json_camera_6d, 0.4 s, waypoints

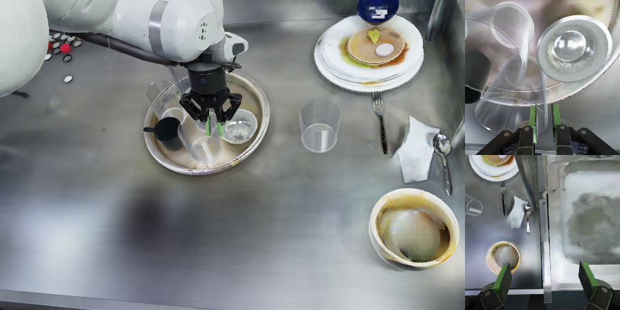R 448 -93 374, 20 12 97, 98 0 -20, 87. L -40 -60 847, 8 74 67, 99 3 -15, 21. Camera 721, -17 -59 -79
{"right": {"position": [0.448, -0.093, 0.374], "rotation": [0.023, -0.993, 0.115, 0.979, -0.001, -0.204], "gripper": 0.087}, "left": {"position": [-0.040, -0.060, 0.847], "rotation": [0.134, -0.675, 0.725, 0.988, 0.032, -0.153], "gripper": 0.021}}

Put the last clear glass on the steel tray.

{"right": {"position": [0.448, -0.093, 0.374], "rotation": [0.023, -0.993, 0.115, 0.979, -0.001, -0.204], "gripper": 0.087}, "left": {"position": [-0.042, -0.058, 0.842], "rotation": [0.135, -0.670, 0.730, 0.988, 0.033, -0.153], "gripper": 0.021}}
